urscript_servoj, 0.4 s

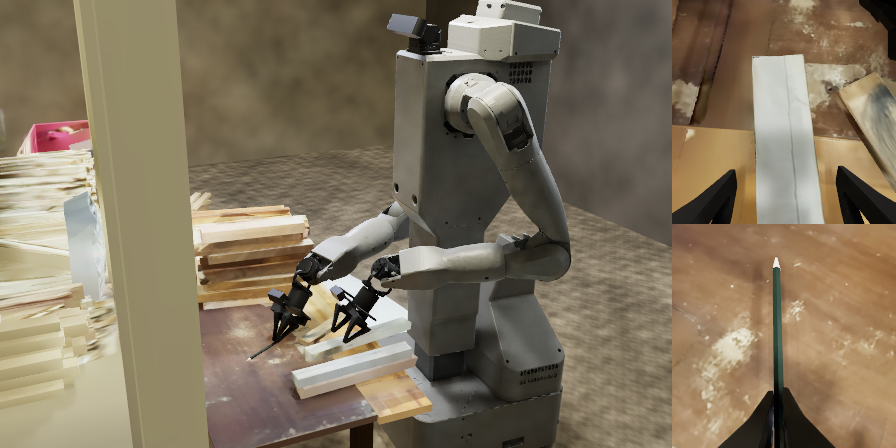R joints 0 -3 28 86 4 -37 7, 542 72 35, 61 41 -68, 56 -83 1, 6. L joints -27 11 -21 -112 27 33 -38, 376 124 44, 66 9 -75, 14 -99 1, 62. Camera 946 1710 979, -31 -89 -34, -94 33 0
servoj([0.0068, -0.0477, 0.4884, 1.4950, 0.0612, -0.6420, 0.1295]) # right
rq_move(238) # right
servoj([-0.4645, 0.1834, -0.3742, -1.9470, 0.4713, 0.5837, -0.6646]) # left
rq_move(78) # left

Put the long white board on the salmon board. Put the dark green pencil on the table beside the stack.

servoj([0.0011, -0.0491, 0.4934, 1.4486, 0.0438, -0.6034, 0.1137]) # right
rq_move(255) # right
servoj([-0.4469, 0.1921, -0.3799, -1.8713, 0.4613, 0.5215, -0.6336]) # left
rq_move(83) # left
